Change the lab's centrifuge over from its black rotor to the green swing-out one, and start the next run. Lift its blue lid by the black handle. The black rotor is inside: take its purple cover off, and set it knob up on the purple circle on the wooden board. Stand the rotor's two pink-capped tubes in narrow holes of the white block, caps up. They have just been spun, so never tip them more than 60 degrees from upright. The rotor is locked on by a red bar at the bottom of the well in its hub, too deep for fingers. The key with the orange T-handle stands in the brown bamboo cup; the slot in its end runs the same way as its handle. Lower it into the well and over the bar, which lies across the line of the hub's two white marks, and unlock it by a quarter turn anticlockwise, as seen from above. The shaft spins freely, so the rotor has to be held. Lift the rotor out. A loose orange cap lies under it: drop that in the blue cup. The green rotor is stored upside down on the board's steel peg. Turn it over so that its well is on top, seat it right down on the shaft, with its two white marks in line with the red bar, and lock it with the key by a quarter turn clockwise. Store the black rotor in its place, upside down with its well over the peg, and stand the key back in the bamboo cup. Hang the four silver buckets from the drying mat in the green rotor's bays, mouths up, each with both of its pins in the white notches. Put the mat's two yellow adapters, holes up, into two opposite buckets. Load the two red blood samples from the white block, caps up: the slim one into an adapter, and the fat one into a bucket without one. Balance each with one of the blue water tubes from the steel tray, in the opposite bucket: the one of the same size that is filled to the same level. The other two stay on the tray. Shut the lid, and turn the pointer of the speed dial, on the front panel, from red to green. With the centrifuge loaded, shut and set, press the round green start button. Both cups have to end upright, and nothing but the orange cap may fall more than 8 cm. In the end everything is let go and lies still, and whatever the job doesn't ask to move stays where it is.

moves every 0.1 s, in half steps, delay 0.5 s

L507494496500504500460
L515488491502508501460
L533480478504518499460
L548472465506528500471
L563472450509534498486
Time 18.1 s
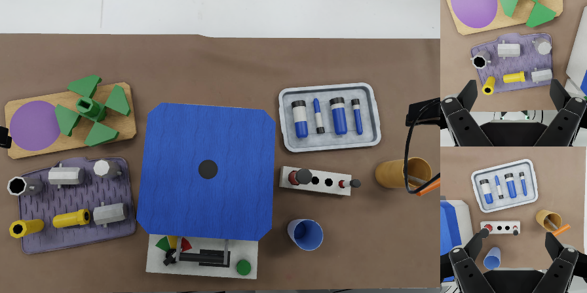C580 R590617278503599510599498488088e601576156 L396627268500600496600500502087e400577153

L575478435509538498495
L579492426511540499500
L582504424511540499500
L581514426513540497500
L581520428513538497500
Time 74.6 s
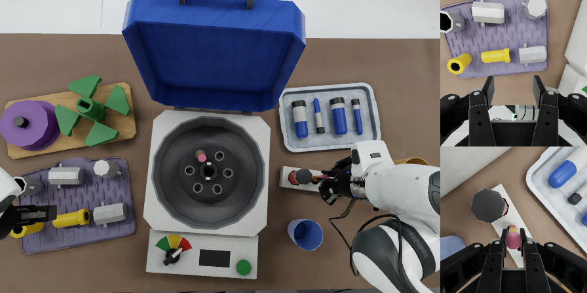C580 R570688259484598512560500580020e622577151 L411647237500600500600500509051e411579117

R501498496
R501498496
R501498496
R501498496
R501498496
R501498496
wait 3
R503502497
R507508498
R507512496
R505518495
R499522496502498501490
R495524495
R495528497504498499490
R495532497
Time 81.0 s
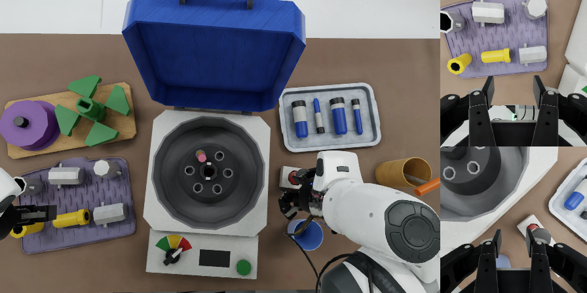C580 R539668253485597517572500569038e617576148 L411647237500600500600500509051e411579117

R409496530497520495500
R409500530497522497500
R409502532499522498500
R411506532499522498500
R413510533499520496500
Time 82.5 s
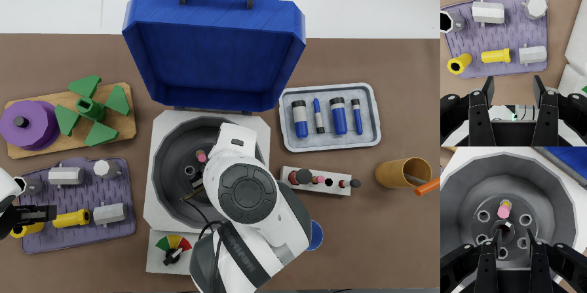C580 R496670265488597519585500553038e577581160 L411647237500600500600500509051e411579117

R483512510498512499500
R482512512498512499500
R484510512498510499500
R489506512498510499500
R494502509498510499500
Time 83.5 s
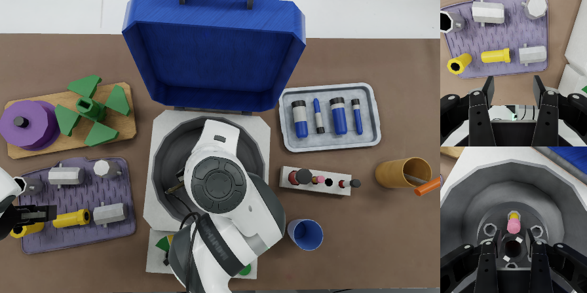C580 R491674267490598519587499550038e569585162 L411647237500600500600500509051e411579117

hold
hold
hold
hold
hold
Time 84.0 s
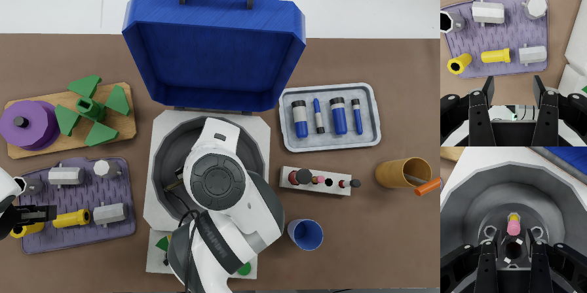C580 R491674268490598519588500547038e569586163 L411647237500600500600500509051e411579117

hold
R500508500
R499516502
R499516502
R499522504
R497522505
R496522507
R496522509
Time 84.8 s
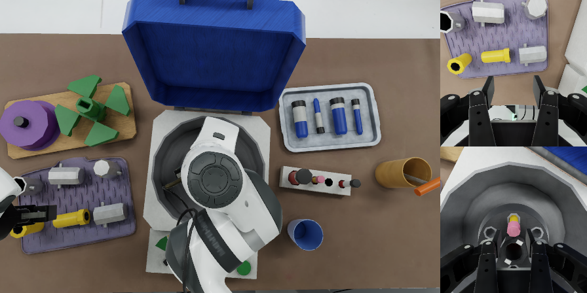C580 R490674268491598519589500546038e568586163 L411647237500600500600500509051e411579117

R495522511503500503500
R496520509
R496514507
R497510505
R497504503
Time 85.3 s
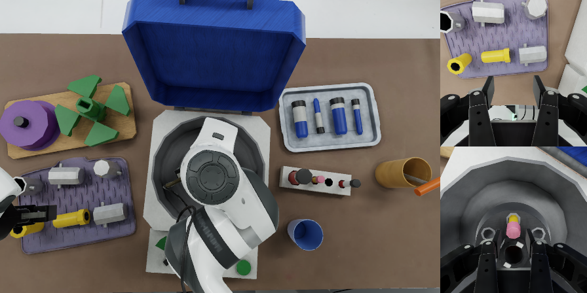C580 R490678268492598518589499546038e567587164 L411647237500600500600500509051e411579117

R497502503
R497502503
R497502503
hold
hold
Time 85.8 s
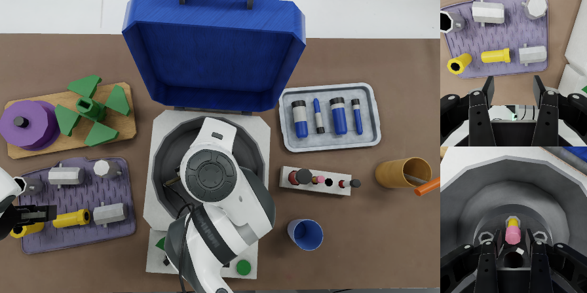C580 R490680269492598518589499545038e565588164 L411647237500600500600500509051e411579117

R503504497
R503504497
R503502497
R501498496
R501496496
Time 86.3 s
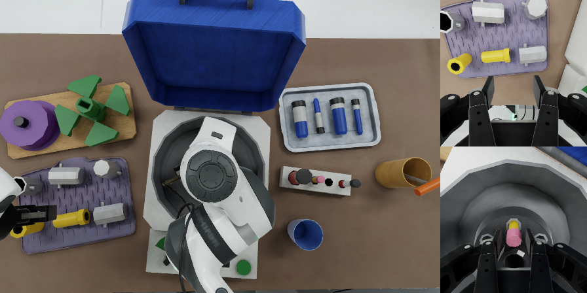C580 R489680270491598519589500545038e565588164 L411647237500600500600500509051e411579117

R501496496
R501496496
R501496496
R501496496
R501496496
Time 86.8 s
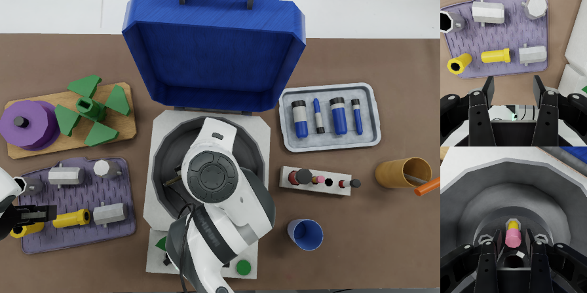C580 R490681270491598519589500545038e565588164 L411647237500600500600500509051e411579117

R501496496
R501496496
R501496496
R501496496
R501498496
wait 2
R501500496498500499462
R501500498500500500462
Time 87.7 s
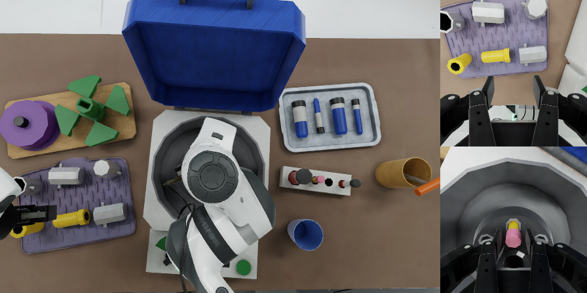C580 R490681270490598519589500546038e565588164 L411647237500600500600500509051e411579117

R501500498500500500463
R501500498500500500479
R500500500500500500479
R500500500500500500479
hold
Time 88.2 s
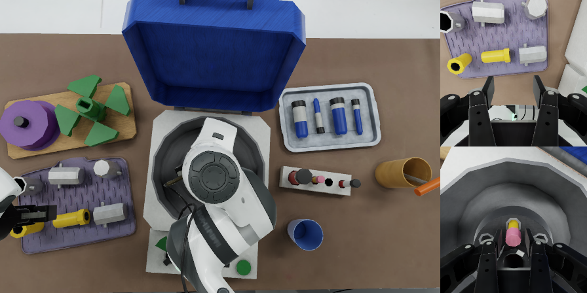C580 R490681270490598519589500546021e566588164 L411647237500600500600500509051e411579117

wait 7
R501496498
R503490497
R507474489
R511458482
R517430475499498498490
R525406469500496494490
R536382472501490490490
R542366476501486488490
R556356484500482484490
R566352493501476482490
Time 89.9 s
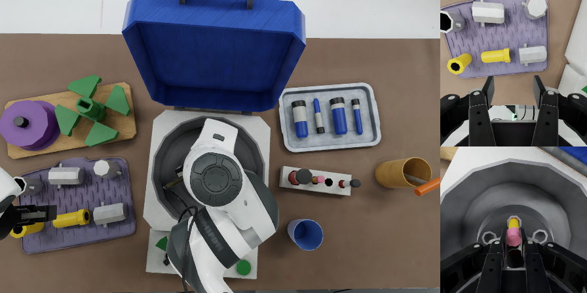C580 R489676267488598518588502547021e569586163 L411647237500600500600500509051e411579117

R582362501501474480490
R594372504501474480490
R602394506501476480490
R606412507501478482490
R605432509503480482490
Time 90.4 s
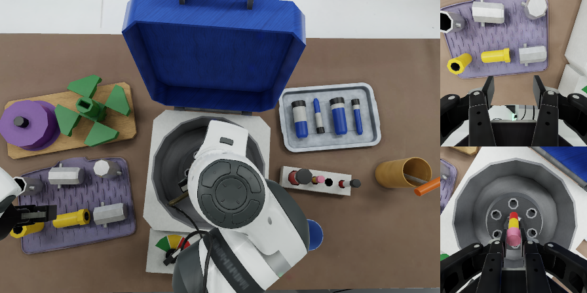C580 R497651260491599514582500558021e580580159 L411647237500600500600500509051e411579117

R605446511502482484490
R605458511502484484490
R605468509502486486490
R608480508502486486490
R610490506500486485490
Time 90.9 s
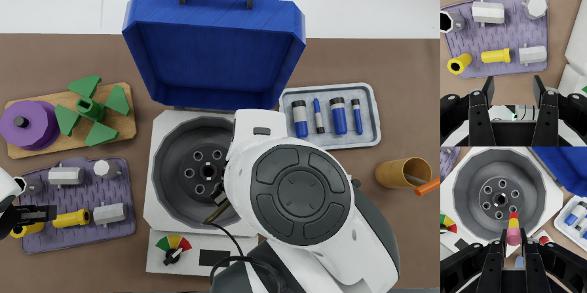C580 R514634257496599510570495571021e590577157 L411647237500600500600500509051e411579117

R613498503500484485490
R613504503499484487490
R611510502499484487490
R609516502499484487490
R607524501501486488490
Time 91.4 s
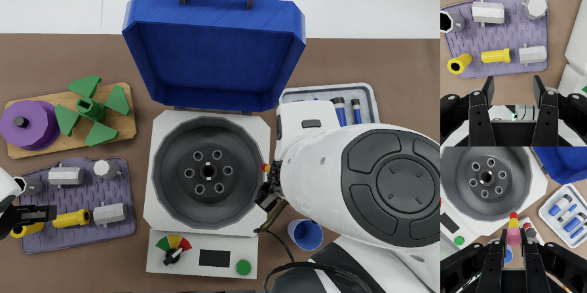C580 R530629257501600508562493578021e597576155 L411647237500600500600500509051e411579117

R605530503501486488490
R602538504501486490490
R597544507501484490490
R593550510501484490490
R588554511503484490490
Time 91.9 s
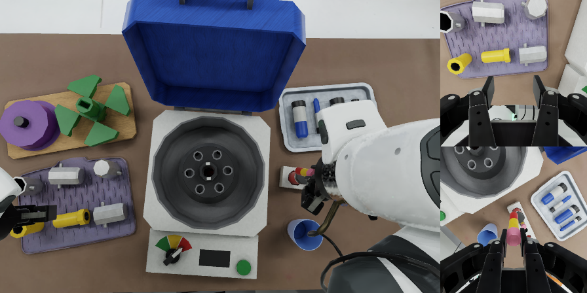C580 R549633256506600505550493586021e608575152 L411647237500600500600500509051e411579117

R582560511503484490490
R577562512503484490490
R571566513501484490490
R569570514501484490490
R562572516503484490490
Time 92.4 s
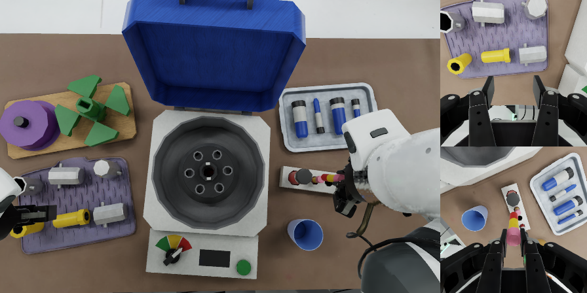C580 R564644255510600501539495592021e615575150 L411647237500600500600500509051e411579117

R559574518503486490490
R553576518503486490490
R549578519501484490490
R544578522501484490490
R541574525501486488490
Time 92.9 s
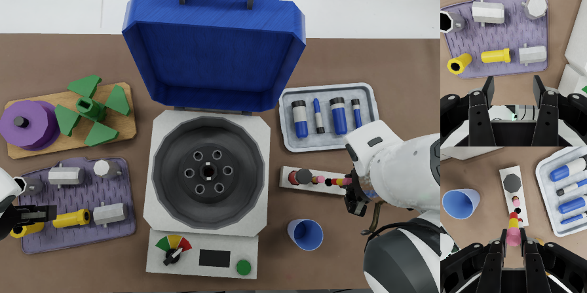C580 R573657254513599498528498596021e618576149 L411647237500600500600500509051e411579117

R536556530504492486490
R530548535504494485490
R525538538504496485490
R525534540506496485490
R525530540505498487490
